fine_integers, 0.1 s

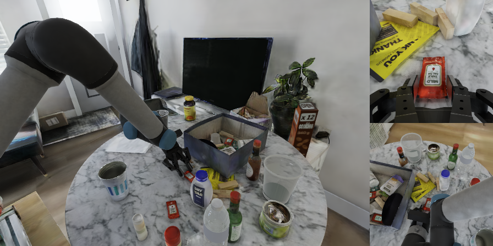R 584 -26 21, -12 -78 -61, -99 15 0, 37. Camera 150 -422 551, 67 59 -46, 64 -77 -5
58445,-2553,2074,15275,-17821,7494,3690

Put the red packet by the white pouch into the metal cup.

58657,-1459,4149,15280,-17847,7526,3679
